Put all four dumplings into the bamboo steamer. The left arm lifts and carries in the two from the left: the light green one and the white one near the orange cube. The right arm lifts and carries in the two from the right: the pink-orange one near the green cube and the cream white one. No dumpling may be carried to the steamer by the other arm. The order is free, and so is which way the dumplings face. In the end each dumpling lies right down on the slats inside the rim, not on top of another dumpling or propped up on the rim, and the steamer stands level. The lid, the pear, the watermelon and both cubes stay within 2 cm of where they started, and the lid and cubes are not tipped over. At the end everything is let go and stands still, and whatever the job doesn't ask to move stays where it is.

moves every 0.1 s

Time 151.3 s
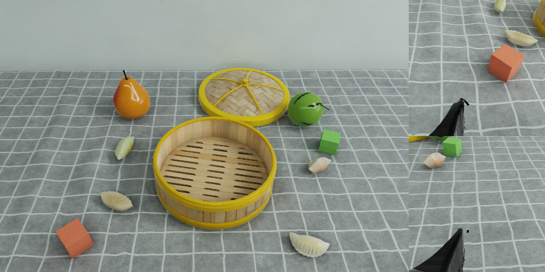C543 R584598287506535593600499494100 L441603284514545588599486492100

R498498500497498498460 L501496500498502504460
R496496501494496497460 L502492500496504508460
R493492502491493494471 L503485502494508514470
R490489504489491493490 L505480504492510517489
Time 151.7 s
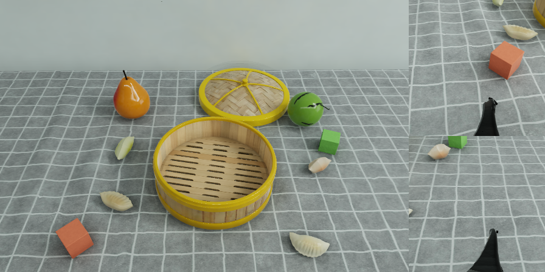C543 R583598287503542591600496499058 L441600284513551585599495487058

R489488505488489491500 L506479506491512518500
R489489506487489491500 L506480508491514519500
R488491508487488491500 L507482510491515518500
R488492509488488491500 L507483512491515518500
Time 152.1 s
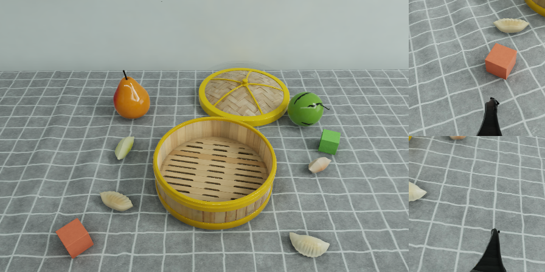C543 R579594288496555584598488512057 L443594286514563577595512473057

R487492511488487491500 L507485514491516518500
R487493511488487492500 L507486516491517518500
R485494512488486493500 L508487518491518517500
R484495513488486493500 L509489519491518515500
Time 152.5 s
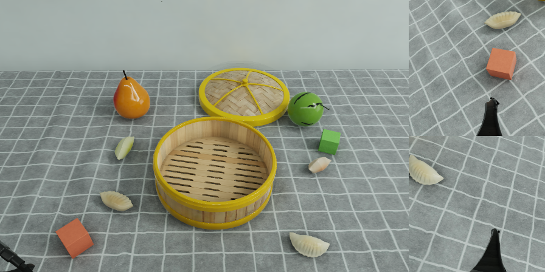C543 R575592292490566574594481530057 L445589292513573567584528453057

R484497514489486493500 L510491521491518514500
R484498515489486493500 L510493522491519513500
R483500515489486493500 L510495523491519513500
R481500515489485494500 L511496524491520512500
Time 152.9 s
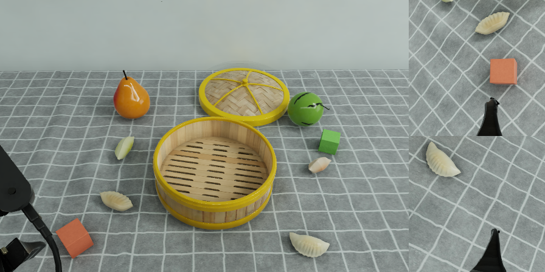C543 R570592296485576563586479546057 L447587299513582556566535434057

R480502515489485494500 L510499525490520511500
R480504515489485494500 L511501525490521510500
R479506515489485494500 L511504525491521509500
R479507515490484495500 L511507526491521509500
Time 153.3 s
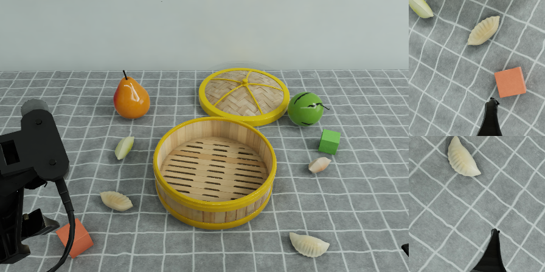C543 R564594301481585550576480562057 L450589308514589542544533416057

R478509515490484495500 L511509526491522508500
R477510515490484495500 L511511526491522507500
R476512514490484496500 L511514526491523506500
R476513514490484496500 L511516525491523505500
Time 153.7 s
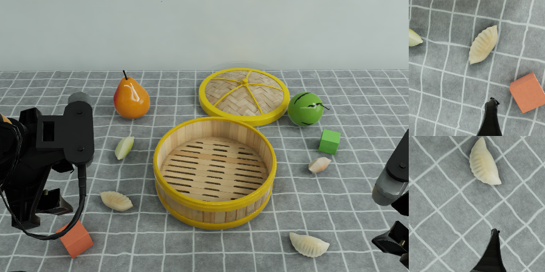C543 R557598307479591536563485576057 L452593317515594530518527405057

R476515513489483497500 L512518525491523505500
R475517512489483497500 L511520524491523504500
R476519510490483497500 L511523522491523503500
R477518508491485498500 L510522519491521502500
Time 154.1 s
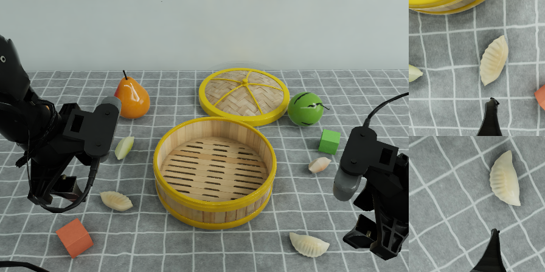C543 R550604311477595521547492588057 L455600326515597517493518402057

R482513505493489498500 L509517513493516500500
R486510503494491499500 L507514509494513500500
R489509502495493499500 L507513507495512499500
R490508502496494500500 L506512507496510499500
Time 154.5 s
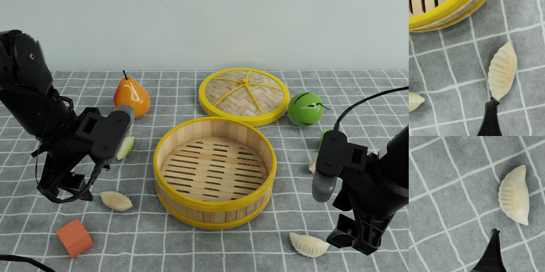C543 R546607313477596514539496592057 L456605330516598509478513403057

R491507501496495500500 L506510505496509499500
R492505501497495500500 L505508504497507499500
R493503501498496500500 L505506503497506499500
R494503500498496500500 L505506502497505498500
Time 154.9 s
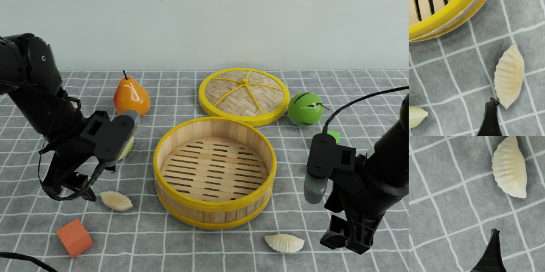C543 R544609314476597510535498594057 L457608332516599506471510405057

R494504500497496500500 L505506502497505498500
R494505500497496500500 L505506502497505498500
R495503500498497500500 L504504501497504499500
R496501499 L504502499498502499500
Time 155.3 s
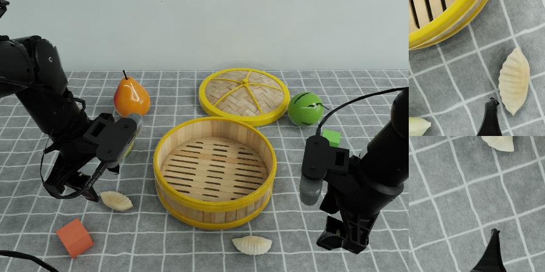C543 R543610314476597508532500595057 L457610333517599503466509406057

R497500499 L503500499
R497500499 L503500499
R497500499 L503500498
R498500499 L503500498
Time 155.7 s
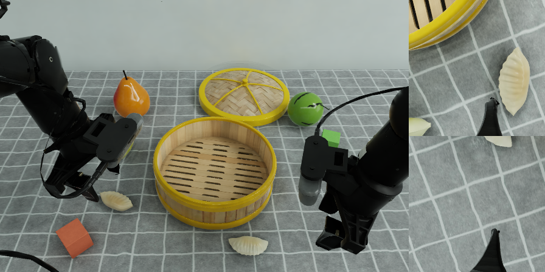C543 R543610314476597508532500595057 L457610333517599503466509406057

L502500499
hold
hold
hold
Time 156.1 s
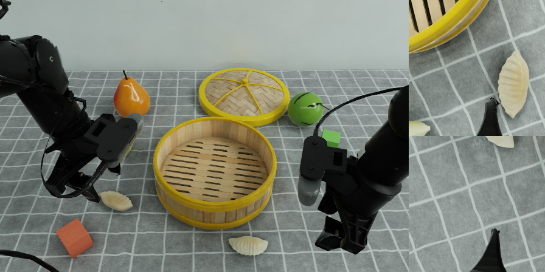C543 R543610314476597507531501595057 L458610333518598502466508406057

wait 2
R488500500501500501493 L502507501498501500500
R476500500502499502493 L504515503496502501500
R465500500503499503500 L504521503495503501500
R463499501503500503500 L505521502495503501500
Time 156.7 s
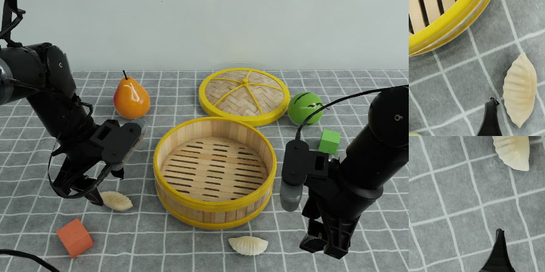C543 R535611312475597507527501596050 L459615334517598498465504406057

R466499502503500503500 L505519501495503501500
R475499503503501503500 L504513501496502501500
R480499503503501503500 L503510500497502501500
R482499504503501502500 L502508499
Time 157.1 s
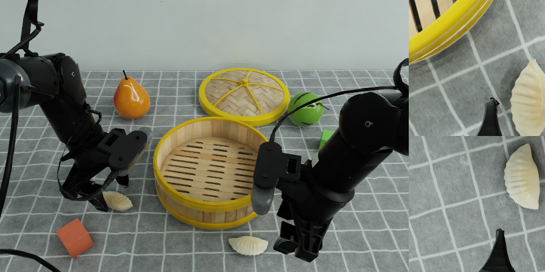C543 R527611312472596508525499597050 L459620335517598493463499407057

R484499504503501502500 L502508499
R486499503502502502500 L502507500
R489499504502502502500 L502507500499501501500
R490499504502502502500 L502506501
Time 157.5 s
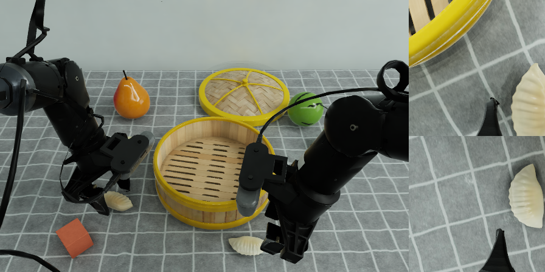C543 R522611312471595509525499597050 L460622334517598491463498407057

R491499504502501502500 L502506501
R490499503502501502500 L501505501
R491499503502502501500 L501505501
R493499504502502501500 L501504502
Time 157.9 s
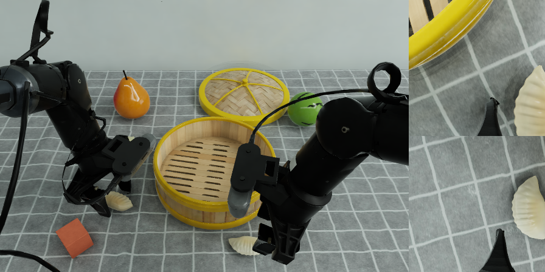C543 R520611311470595509524498597050 L460623334516598490463497407057

R496499504 L501503501
R499499505 L501503501
R499499505 L501502501
R500499504 L501502501
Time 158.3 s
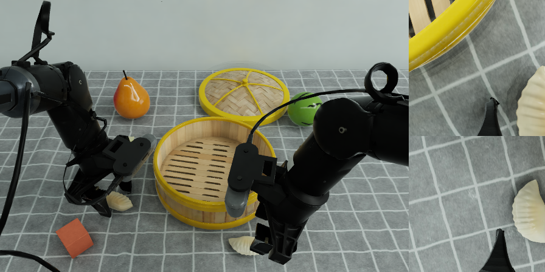C543 R519611312470595510525498597050 L460624335516598491463497407057

R500499504
R500500503
R500500502 L499501499
L499501498
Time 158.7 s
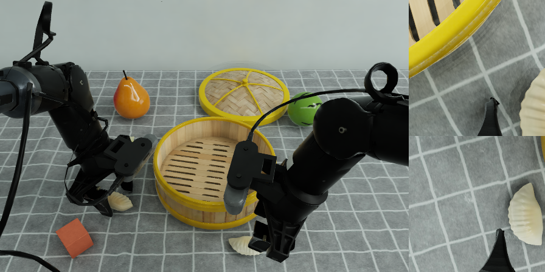C543 R519611312469595511526497596050 L461624335516598491462498407057

hold
hold
hold
hold
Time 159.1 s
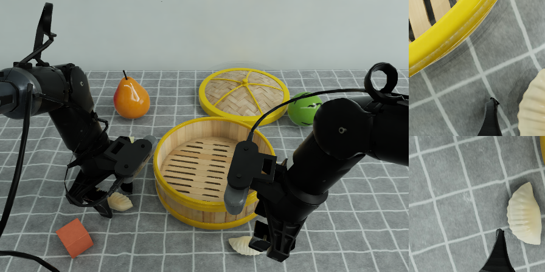C543 R519611313470595511526497596050 L460624334516598491462498407057

hold
R499511501
R498520502500499500500
R498521502
R497521500500498500500
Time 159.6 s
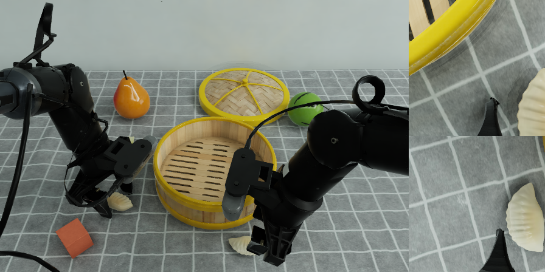C543 R518616314470595512526496596050 L460624334516598491462497407057

R496518500
R496516500
R497514499499498501500
R497512499
